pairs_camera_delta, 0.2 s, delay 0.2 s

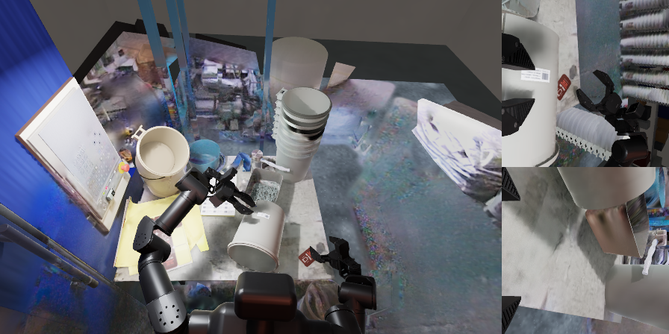R 328 365 1229, -38 -23 90, 90 -33 29, 108. L 1 187 1133, 76 58 29, -22 65 -72, 36. Camera 1256, 2 -64 -77

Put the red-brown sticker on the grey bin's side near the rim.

R: position x=-30 y=+36 z=+12 rotation rx=+0.9 ry=-4.9 rz=-5.1 | L: position x=-52 y=-7 z=-3 rotation rx=+0.5 ry=-2.5 rz=-2.8 grip=+1
